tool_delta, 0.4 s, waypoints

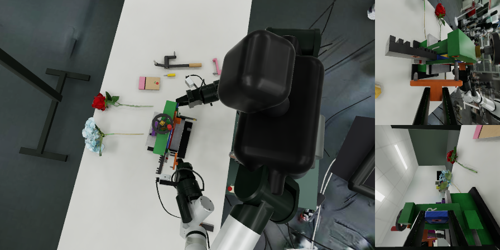R -37 1106 359, -96 1 -29, 1 100 0, 40. L -27 1059 71, -27 59 76, 15 -76 63, 20. Camera 1250, 0 97 22, 100 0 0

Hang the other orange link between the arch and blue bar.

R500500500500500500460 L502497498498500499480
